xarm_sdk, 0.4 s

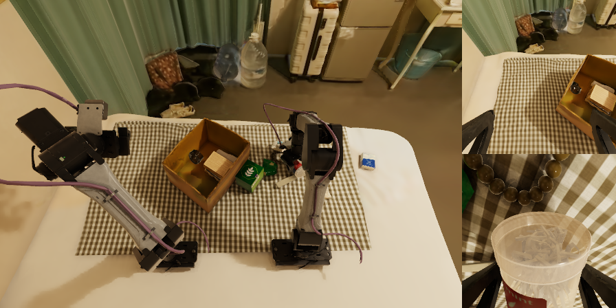R 333 -270 43, -23 -10 -97, 45 -89 -1, 70. L 208 319 441, 81 3 -59, 0 -100 -6, 90. Camera -195 -4 935, 56 1 -83, -1 -100 -2
right.set_servo_cartesian([333.4, -269.7, 42.7, -179.4, 14.5, 26.7])
right.set_gripper_position(666)
left.set_servo_cartesian([207.5, 318.7, 440.7, -174.0, -53.9, -5.1])
left.set_gripper_position(850)

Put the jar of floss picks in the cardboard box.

right.set_servo_cartesian([334.7, -270.2, 43.3, -179.8, 14.2, 26.1])
right.set_gripper_position(570)
left.set_servo_cartesian([207.3, 318.5, 440.7, -173.9, -53.9, -5.2])
